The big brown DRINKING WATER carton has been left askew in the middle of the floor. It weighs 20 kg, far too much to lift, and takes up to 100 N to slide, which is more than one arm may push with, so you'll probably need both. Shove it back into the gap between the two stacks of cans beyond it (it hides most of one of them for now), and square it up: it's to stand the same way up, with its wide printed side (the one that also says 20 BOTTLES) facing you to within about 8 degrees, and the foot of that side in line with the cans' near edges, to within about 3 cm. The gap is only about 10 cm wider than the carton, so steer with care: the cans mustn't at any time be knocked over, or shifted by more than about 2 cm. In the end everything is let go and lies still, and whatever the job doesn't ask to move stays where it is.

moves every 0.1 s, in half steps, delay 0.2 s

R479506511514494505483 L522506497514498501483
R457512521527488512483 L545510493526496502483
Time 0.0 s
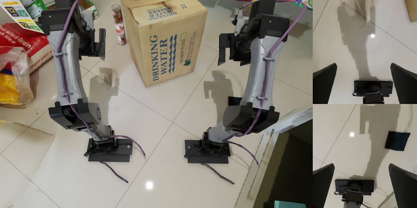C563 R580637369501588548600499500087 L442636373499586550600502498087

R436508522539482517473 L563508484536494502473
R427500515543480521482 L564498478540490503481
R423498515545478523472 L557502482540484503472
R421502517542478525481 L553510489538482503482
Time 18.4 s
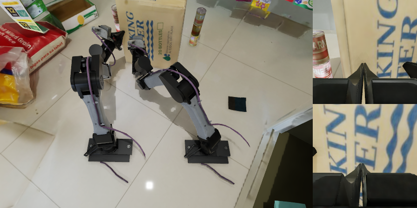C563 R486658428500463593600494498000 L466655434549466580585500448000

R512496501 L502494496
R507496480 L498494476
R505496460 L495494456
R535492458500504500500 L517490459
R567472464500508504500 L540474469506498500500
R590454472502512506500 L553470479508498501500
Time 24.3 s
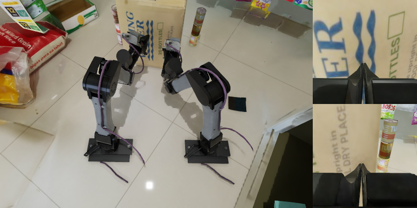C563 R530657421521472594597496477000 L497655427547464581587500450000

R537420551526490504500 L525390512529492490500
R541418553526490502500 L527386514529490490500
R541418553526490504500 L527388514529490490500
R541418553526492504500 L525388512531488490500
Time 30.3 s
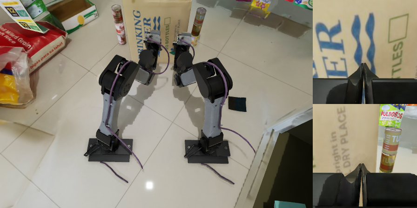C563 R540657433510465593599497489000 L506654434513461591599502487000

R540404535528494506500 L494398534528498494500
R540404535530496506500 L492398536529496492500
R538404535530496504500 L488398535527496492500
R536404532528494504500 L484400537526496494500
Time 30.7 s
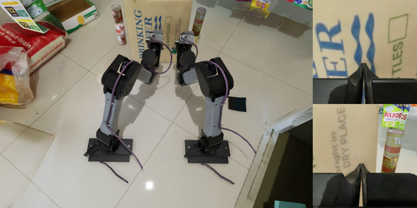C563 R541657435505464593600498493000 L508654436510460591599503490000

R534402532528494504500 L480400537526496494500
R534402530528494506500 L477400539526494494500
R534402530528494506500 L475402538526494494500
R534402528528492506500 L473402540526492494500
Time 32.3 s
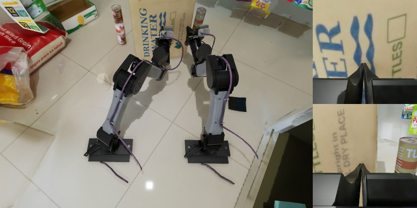C563 R548656447474460588596501529000 L514654442497457590600505506000

R518406533525498512500 L459410549524496500500
R512408533525500512500 L457410549524496500500
R508408533523500512500 L457412549524498500500
R504410534523500512500 L455412551522498499500
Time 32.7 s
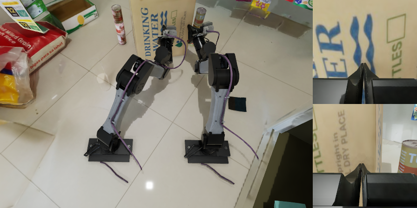C563 R549656450465458584592502540000 L516654444494456590599505510000

R502412534521502511500 L452414553522498501500
R497416538521502513500 L452416555520498501500
R491418538521502513500 L450420557520498501500
R485420539519502515500 L448420559520498501500
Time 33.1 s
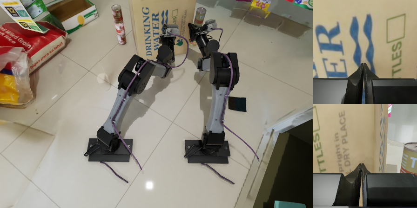C563 R550656453456457579587503549000 L517654446491456590599506513000

R477424539517502515500 L448426559518498501500
R469428538517500517500 L446428561518498501500
R461432538515498517500 L444432562516498501500
R451436537513496517500 L442436564516498503500
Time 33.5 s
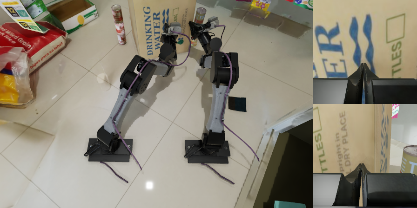C563 R551656456450456575582504557000 L518654448488457590599506516000

R443440536513496517500 L441440566514498503500
R433442536511494517500 L439446568512500503500
R424446535511492517500 L439450570512500503500
R414452534509490517500 L437456574510500505500
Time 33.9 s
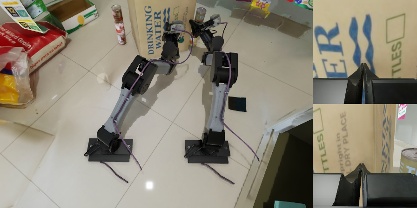C563 R552656459444455570577504564000 L519654450485459590598507519000

R403458536507490518500 L437460578510500505500
R426468525507494513500 L454468553510500501500
R449478513507498509500 L470478526508498497500
R466488506508500505500 L481484509508498495500
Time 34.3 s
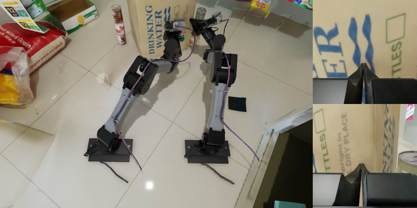C563 R553656462439454564571504571000 L520654452482461590597507523000

R463490508506502506500 L481488511506498496500
R472494496502502506500 L486492497506498496500
R481498489498502506500 L493494486504496494500
R485500483496502504500 L497496478502496494500
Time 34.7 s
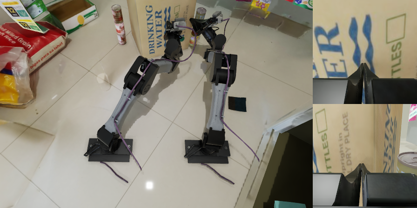C563 R553656462437454562569503572000 L521653452480461590597506524000

R489504479494502504500 L500504476
R489500477492500503500 L504508474
R487494477 L510504473
R490482475498498502500 L512498473498500500500
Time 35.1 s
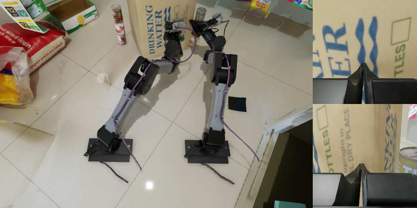C563 R553658460438454563569505572000 L519653450476460589596503527000

R494476476 L508494474
R496476474498498500500 L506490474
R496480474 L504486474
R489482477 L501482478
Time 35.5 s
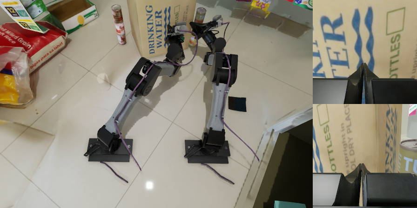C563 R554659459438455564569507572000 L522656447476462589596503527000

R485482481 L501478484
R481484483 L499474486
R481482483 L497472488
R481482483 L499472488
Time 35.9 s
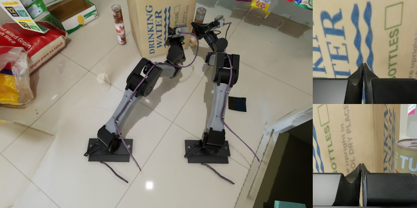C563 R555659458438456565569508572000 L522658446476463590596504528000

R481482483 L499472488
R481482483 L499472488
R481482483 L499472488
R481480485 L499472488
R481480485 L499472490
R483480487 L499474492
R483488489 L500484496
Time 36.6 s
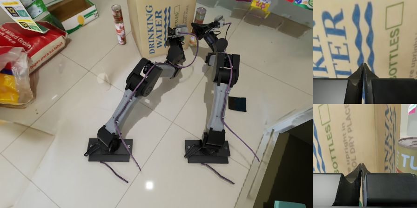C563 R555659457438456565569508572000 L522657445476463590596504528000

R483494489 L502496498
R483494491 L502504500
R483494491 L502504500
R483492491 L502504500
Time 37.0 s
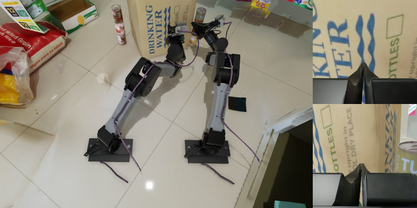C563 R555658457438456565569507572000 L522654444475462589596502528000

R483492491 L504504500
R483492491 L504502500
R483492491 L502502500
R486492493
R490492495
R492498497
R494502498
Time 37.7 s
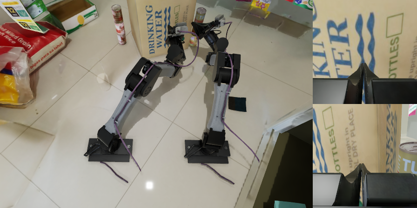C563 R555657456438456565569508572000 L522654444475462589596503528000

R494502498
R492500497
R494500500
R494500500
R494500500
R494500500
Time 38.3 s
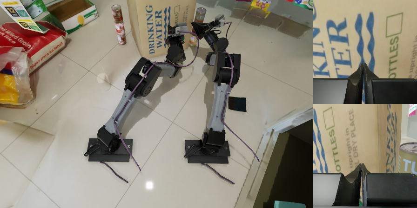C563 R555657456438456565569508572000 L522654444476462589596503527000

R494498500
R494500500
R494500500
R496500500
R496500500
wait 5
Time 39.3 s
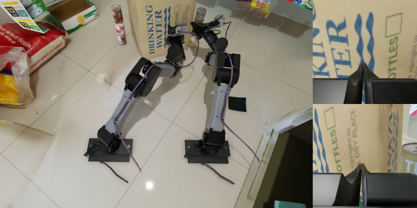C563 R554657456438456564569508572000 L522654444476461589596503527000

hold
R472498492 L478502495500498500500
R443496482498502500500 L457502489
R421494479 L439500486
R443490488 L452494493
R452494493504506498500 L442492498502496496500
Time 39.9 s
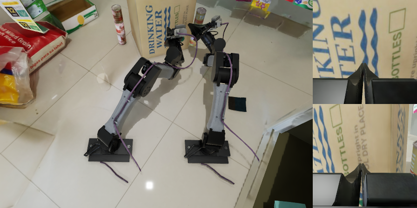C563 R548658453437457564568510573000 L520655441477462590596505527000

R450502493502506500500 L436498498502496496500
R452504493502508500500 L436502498
R439500490502506500500 L430500499502496496500
R429496487504506498500 L428498497502496494500
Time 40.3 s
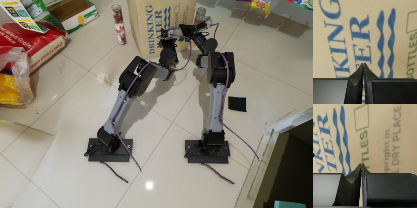C563 R537657450435457563567508574000 L512655439476462589596505528000

R448496493504506500500 L442498500
R452498495504508500500 L442498502500498496500
R454504497502508500500 L444500502
R466504502502508500500 L450500503
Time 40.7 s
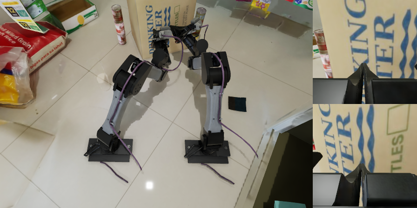C563 R523656446434456561566506575000 L502655438474462589595505530000

R468502502504508500500 L456500505500498496500
R472502502504508500500 L462502505
R476504504502506500500 L463502508
R480506505502506498500 L463502508
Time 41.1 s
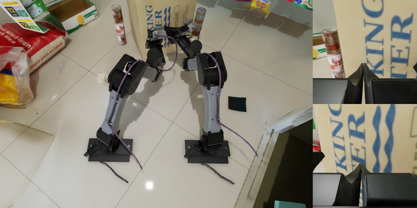C563 R516655445435455561567504574000 L495655437473463589595506531000

R491506507 L471502508
R497506516 L479502513
R501508522502506500500 L485502517502498496500
R500506526 L483502521504498494500
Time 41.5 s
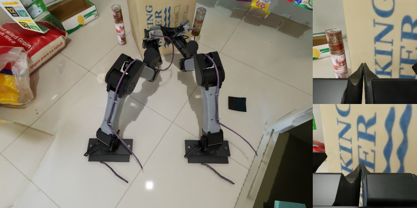C563 R512655444435454560567502574000 L492655437473463589595506531000

R498506530504504502500 L482502527504498494500
R496512534 L484502531504498494500
R496526534 L488506529
R496542530494502500500 L490516525
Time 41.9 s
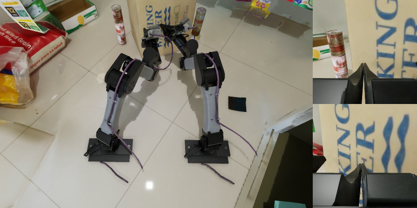C563 R512651445436451559568500573000 L491653438473462588595504531000

R496546526492502499500 L492522524
R498546524492502499500 L493524522
R498542524494502500500 L493524522
R498542524494502500500 L493526522
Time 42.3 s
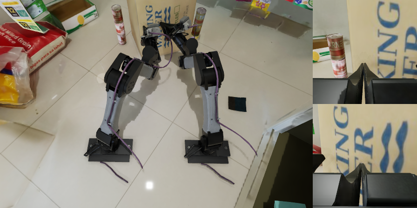C563 R512650446436450559568499573000 L490652439472460587595503531000

R499542522492502497500 L493526522
R499540522492502499500 L493526522
R499540522494502500500 L493526522
R499538520494502500500 L493526522
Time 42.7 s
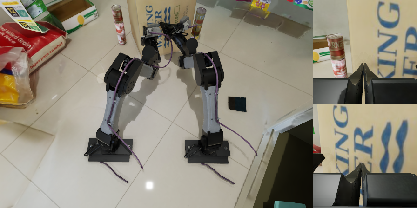C563 R512651446436450559568500573000 L490651439472460587595503531000

R499538520494502500500 L495526518
R499538522494502500500 L497518510
R499538522494502500500 L500508506
R499538520494502500500 L500508506
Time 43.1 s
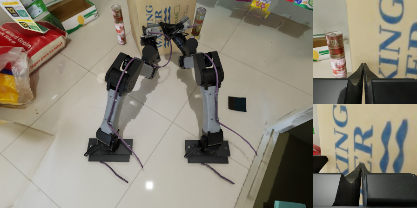C563 R512651447436450559568500573000 L489654441472461587595502532000

R499538520494502500500 L500508504
R499538522494502500500 L500508504
R499538520494502500500 L500508504
R499538520494502500500 L500508504
R499538522494502500500 L500508504
R499538520494502500500 L500508504
R499538520494502500500 L500508504
R499538520494502500500 L500508504
R499538522494502500500 L500508502
R499538522494502500500 L500508502
R499536518494502500500 L500508502
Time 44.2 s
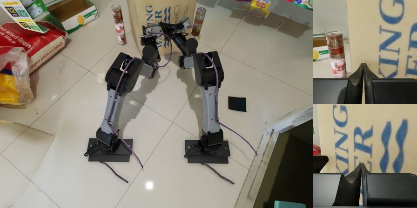C563 R512651447436450559568500573000 L489654441471461587595502532000

R499528516 L500508502
R499526514 L500506502
R499526514 L500508502
R499526514 L500506502
R499526516 L500506502
R499526516 L500506502
R499524514 L500506502
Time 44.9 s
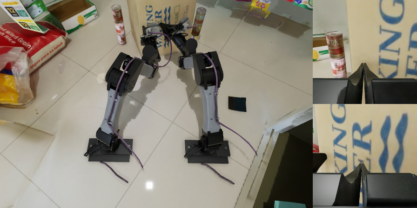C563 R512652447436451559568500573000 L489654441471461587595502532000

R499524512 L500506502
R501524512 L500506502
R501526512 L500506502
R499526512 L500506502
R503496518496512504500 L489482513504504502500
R507466522497522510500 L480458525508508505500
R510454525499528514500 L476442530514512507500
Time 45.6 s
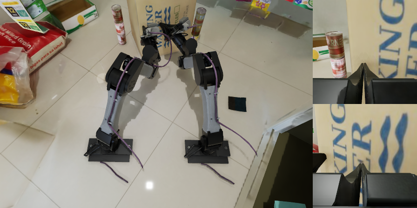C563 R512652448436451559568500573000 L489654442471461587595501532000

R516442529501532516500 L472428534518516507500
R518438531501534518500 L472422536519518509500
R520434533503538518500 L469416540521518509500
R522432536503540518500 L469414542521520509500
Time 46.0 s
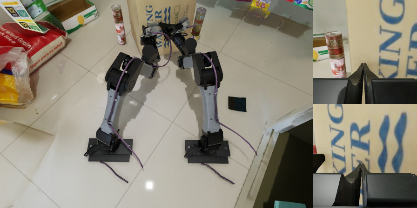C563 R511652448437451561569501572000 L489654442471461587595502532000

R524432538505542520500 L471412544523522510500
R527432540505542518500 L473410542524524508500
R529434540507542518500 L475408542524526508500
R533434542507542516500 L477408541526526506500
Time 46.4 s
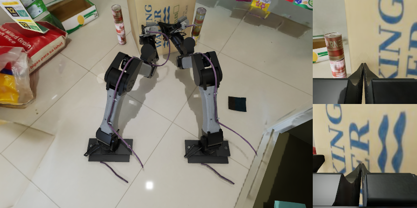C563 R510652449440452564571504570000 L488654443473460588595503530000

R535434542509542517500 L479408543526528506500
R537434545509542515500 L481408543526528506500
R541436547509542515500 L483408543526530506500
R543436549509542515500 L485406543528530506500
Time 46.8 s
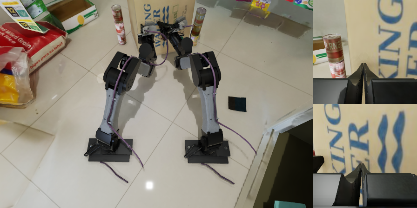C563 R509652450444451567574505567000 L487653445476460588596504528000

R545436551509542515500 L485406545528530506500
R549436553509544515500 L487408547526528506500
R552436556511544515500 L489406547526528506500
R556436558511546513500 L491406547526528506500
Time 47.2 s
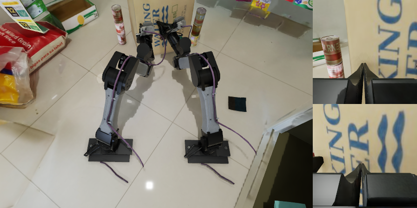C563 R508652451446452569577506564000 L486653446480458589597504524000

R558438558511546513500 L493404546528528506500
R560438556511546513500 L495404544528528504500
R562438556511546513500 L499406544528526504500
R566438557511548513500 L497408544528526504500
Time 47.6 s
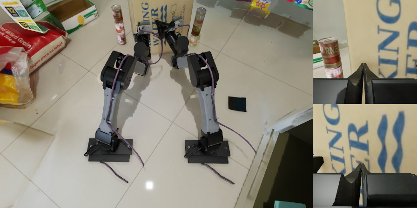C563 R506652452448452571579506562000 L484653448484457589598505520000

R568438559513552513500 L497412546526528504500
R570438559513556511500 L493414548524528502500
R572438557513558511500 L489414545524528500500
R575438553511560509500 L483414543524530500500
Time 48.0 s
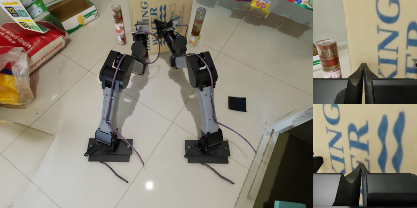C563 R505652454450452573581505559000 L482653450488456589599505516000

R575440551511562509500 L477418543524528498500
R573440549512564507500 L471420542524528496500
R575442549512564505500 L463422544522524495500
R573442547512562505500 L457426545520522495500
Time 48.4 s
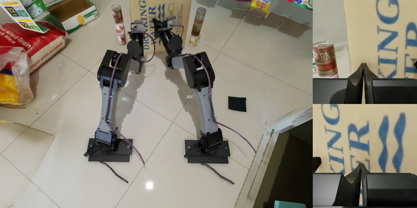C563 R503652455458453577587504549000 L480653452496454589600503507000

R571442547512560503500 L449428549518518493500
R571442547512558503500 L443426548519514491500
R571442547512554503500 L439428550519510491500
R575444547512552503500 L437428548517506491500
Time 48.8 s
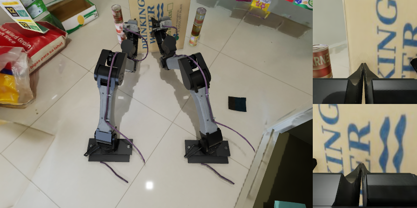C563 R501652457470453583594501535000 L478653455508452587600502492000

R575444547512548501500 L435428550517502489500
R577444547512544501500 L437428550517498489500
R500500500500500500500 L500500500500500500500
R500500500500500500500 L500500500500500500500
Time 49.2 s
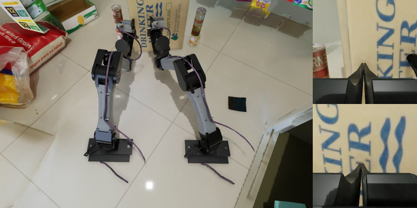C563 R499652458482452586598499520000 L476655456517452586598500481000

R509500493 L496470506506496498500
R510500495 L500462498508498499500
R510502497 L500464496508496499500
R508500499 L500464496508496499500
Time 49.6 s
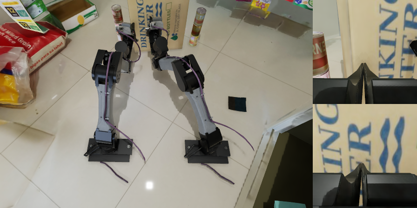C563 R499652458485452586599499517000 L476661456518456588598500480000

R508498499 L500464496508496499500
R508498499 L500464496508496499500
R508498501 L500464496508496499500
R508498501 L502464496508498501500
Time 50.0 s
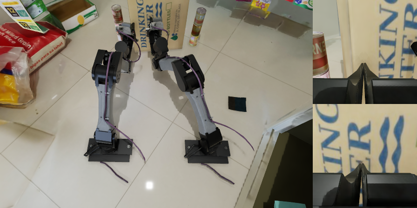C563 R499652458485452586599499517000 L476661456518456588598499480000

R508496501 L500466496508498501500
R513484511504512498500 L487446507510502499500
R519470521508526497500 L479426517514508499500
R520460523508522495500 L471410518518504497500
R526450526510514495500 L465394518520494495500
R530446528510504495500 L459388519522486493500
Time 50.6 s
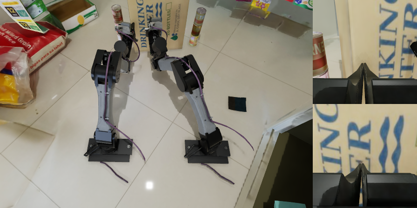C563 R499652458489452587599497512000 L476661456521457588597499476000

R532442530512502497500 L455380521527480492500
R538438533514504497500 L450376525527480492500
R544438537514506499500 L448376529529480492500
R547438541516508499500 L446374532529480490500
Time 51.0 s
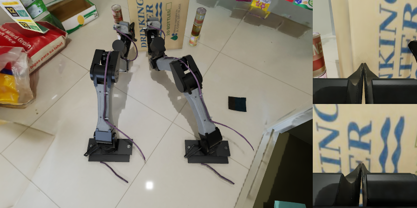C563 R499652458491453588600495508000 L476661457524457587596499473000

R553438544516510499500 L444374534529480490500
R559440546514512499500 L446374534531482490500
R567440547514514501500 L450376533533484490500
R571440547514514501500 L452374531533484490500
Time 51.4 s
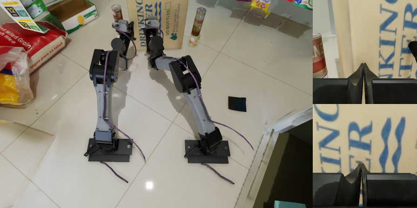C563 R498652460492454588600494506000 L475660459525458587596498471000

R577440549514516501500 L456374531533484490500
R581442549514518501500 L460374529533486490500
R585442550514518501500 L464374530533486488500
R585444550514518501500 L472376528533488488500
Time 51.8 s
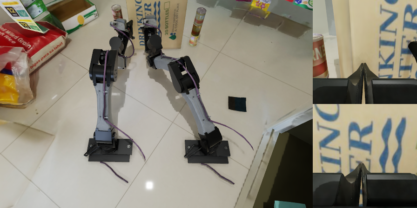C563 R497652462493454588600494504000 L473660461528457586595498469000

R587444550514518501500 L478376527533490488500
R587444550514518501500 L484378527533494490500
R587446550514518501500 L488378527531494490500
R587446550512518499500 L496380526531496490500
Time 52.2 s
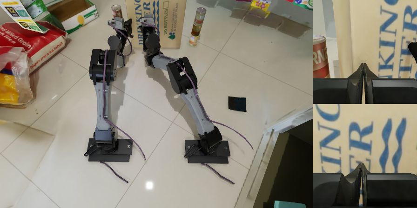C563 R495652464495453588600493502000 L472660464530455584594497465000

R587448550512518499500 L504380524531496490500
R591448550512518499500 L511382523529498490500
R593450552512518499500 L517382523529498490500
R595452552510518499500 L523384522527500490500
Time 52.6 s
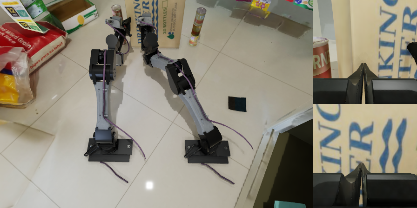C563 R494652465497453588600492499000 L471660466533454582592497461000

R597452555510518499500 L527386522527500492500
R596454557508518499500 L533388522525500492500
R598458557506518498500 L539392521525502492500
R603460553504520498500 L545396517523502491500
